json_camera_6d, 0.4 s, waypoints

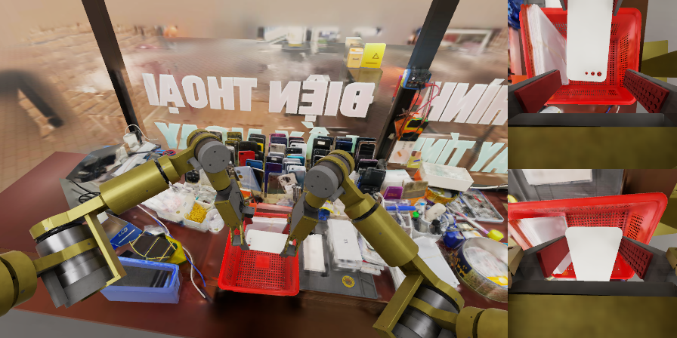R 96 232 751, -25 70 67, -17 65 -74, 70. L -18 205 742, 29 76 58, -10 63 -77, 83. Base. Camera 809, 1 -77 -63
{"right": {"position": [0.096, 0.232, 0.751], "rotation": [0.953, 0.299, 0.041, -0.172, 0.651, -0.739], "gripper": 0.070}, "left": {"position": [-0.018, 0.205, 0.742], "rotation": [0.953, -0.161, -0.258, -0.102, 0.630, -0.770], "gripper": 0.083}, "base": [0.000, 0.000, 0.000]}

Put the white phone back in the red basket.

{"right": {"position": [0.076, 0.233, 0.749], "rotation": [0.963, 0.259, 0.080, -0.113, 0.653, -0.749], "gripper": 0.058}, "left": {"position": [-0.017, 0.211, 0.744], "rotation": [0.953, -0.161, -0.258, -0.102, 0.630, -0.770], "gripper": 0.083}, "base": [0.000, 0.000, 0.000]}
